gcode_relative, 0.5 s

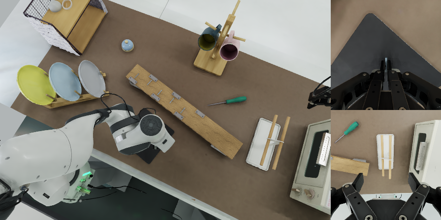R 565 -369 381, -5 -5 -100, 0 -100 5, 88. L 314 102 15, 1 0 -100, -90 -44 -1, 7. Camera 228 16 979, 23 10 -97, 41 -91 0

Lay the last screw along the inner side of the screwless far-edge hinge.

T2 G91 G1 X4.8 Y-3.5 Z28.6 A-0.2 B0.3 C7.5 S0.1
